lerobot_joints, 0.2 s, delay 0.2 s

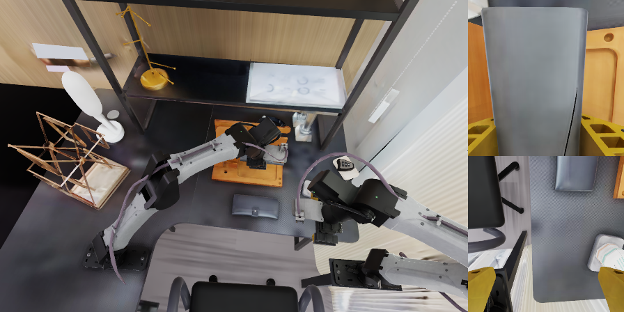R joints 55 69 59 -69 0 -33, 125 -214 151, 10 18 -98, 99 -3 10, 93. L joints -53 143 133 -53 -5 45, 371 -66 87, 36 -31 -88, -92 5 -39, 53. Camera -87 14 842, 51 3 -86, 6 -100 0
{"right_j1.pos": 55.3, "right_j2.pos": 68.6, "right_j3.pos": 58.6, "right_j4.pos": -68.7, "right_j5.pos": -0.5, "right_j6.pos": -32.9, "right_grip.pos": 99, "left_j1.pos": -53.1, "left_j2.pos": 143.2, "left_j3.pos": 133.4, "left_j4.pos": -52.5, "left_j5.pos": -5.1, "left_j6.pos": 44.6, "left_grip.pos": 57}

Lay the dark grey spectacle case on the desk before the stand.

{"right_j1.pos": 55.3, "right_j2.pos": 68.6, "right_j3.pos": 58.6, "right_j4.pos": -68.7, "right_j5.pos": -0.5, "right_j6.pos": -32.9, "right_grip.pos": 100, "left_j1.pos": -52.5, "left_j2.pos": 143.4, "left_j3.pos": 133.0, "left_j4.pos": -51.9, "left_j5.pos": -5.1, "left_j6.pos": 44.7, "left_grip.pos": 45}
